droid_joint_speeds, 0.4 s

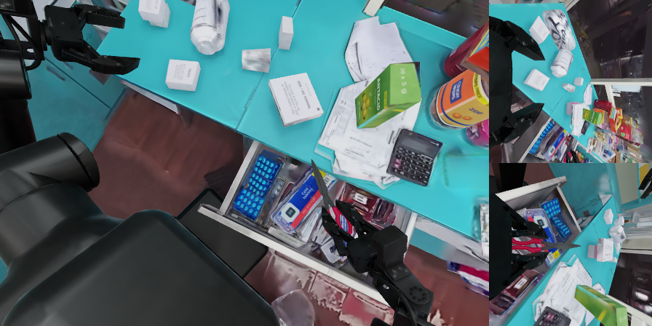R joints 12 -47 -4 -143 -13 53 56, 343 -148 44, 28 67 -69, 93 -37 1, 34. L joints 26 25 75 -152 7 74 -86, 266 444 196, 75 -30 -59, -37 -93 0, 103. Camera 180 10 668, 14 14 -98, 71 -70 0

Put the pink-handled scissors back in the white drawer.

[0.75, 0.65, -0.42, 0.20, 0.08, -0.56, -0.20, 1.00, 0.00, 0.00, 0.00, 0.00, 0.00, 0.00, 0.00, 0.00]
